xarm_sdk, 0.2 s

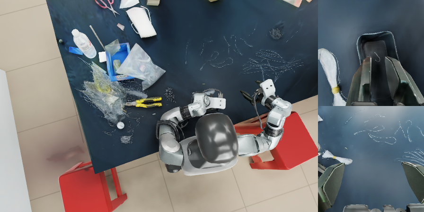R 243 -268 176, 72 35 -60, 41 -91 -3, 82. L 193 -121 30, -12 -51 -85, -97 25 -1, 19. Camera 63 186 1041, 16 -3 -99, -12 -99 1
right.set_servo_cartesian([243.0, -268.2, 176.3, -176.7, -53.2, 21.4])
right.set_gripper_position(850)
left.set_servo_cartesian([193.5, -121.1, 30.3, -179.5, -31.5, -104.6])
left.set_gripper_position(192)

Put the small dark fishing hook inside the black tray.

right.set_servo_cartesian([243.0, -268.4, 176.4, -176.7, -53.2, 21.4])
left.set_servo_cartesian([205.1, -102.5, 61.9, -180.1, -33.7, -101.2])
left.set_gripper_position(204)
